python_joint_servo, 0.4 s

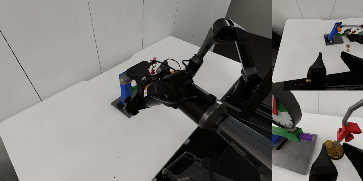R joints 35 124 -45 26 -47 -10, 419 -97 55, 85 21 -49, 25 -97 1, 48. L joints -12 45 -41 0 49 -6, 222 257 292, 64 -9 -76, -10 -99 3, 62. Camera -30 517 686, 50 -52 -69, -72 -69 0
right.servo_j([0.616, 2.172, -0.791, 0.455, -0.817, -0.172])
right.gripper.move(0.048)
left.servo_j([-0.203, 0.793, -0.717, 0.007, 0.855, -0.110])
left.gripper.move(0.062)

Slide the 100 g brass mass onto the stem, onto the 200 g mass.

right.servo_j([0.617, 2.174, -0.791, 0.456, -0.817, -0.170])
right.gripper.move(0.041)
left.servo_j([-0.194, 0.804, -0.720, 0.000, 0.857, -0.095])
